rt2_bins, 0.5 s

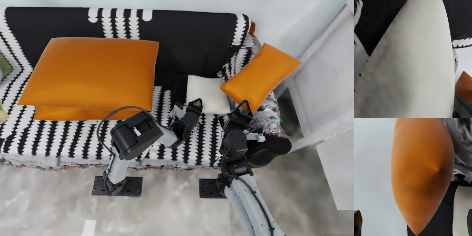R 264 -267 237, 92 -38 0, 0 0 -100, 98. L 366 -118 91, 89 -38 -24, 22 -10 97, 69. Camera -93 -15 849, 46 -1 -89, 2 -100 2

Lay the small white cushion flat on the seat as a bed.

0 128 128 128 128 128 128 0 124 122 120 125 131 124 169
